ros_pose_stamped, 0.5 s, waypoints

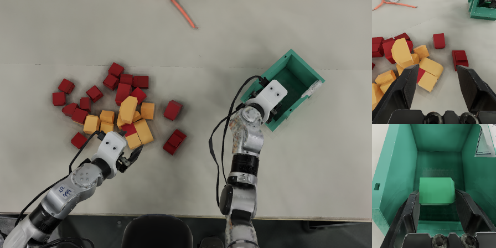R 452 -243 42, 56 -50 -66, -68 -73 -4, 42. L 315 97 103, 69 -51 -51, -59 -81 1, 49. Camera 45 -40 1227, 27 1 -96, 3 -100 0
right_pose: {position: {x: 0.4519, y: -0.2428, z: 0.0420}, orientation: {x: 0.844, y: -0.342, z: 0.389, w: 0.136}}
right_gripper: {position: 0.0419}
left_pose: {position: {x: 0.3153, y: 0.0973, z: 0.1034}, orientation: {x: 0.826, y: -0.268, z: 0.470, w: 0.158}}
left_gripper: {position: 0.0490}

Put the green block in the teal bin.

right_pose: {position: {x: 0.4578, y: -0.2465, z: 0.0391}, orientation: {x: 0.840, y: -0.333, z: 0.403, w: 0.145}}
right_gripper: {position: 0.0000}
left_pose: {position: {x: 0.3152, y: 0.0974, z: 0.1031}, orientation: {x: 0.826, y: -0.268, z: 0.469, w: 0.158}}
left_gripper: {position: 0.0504}
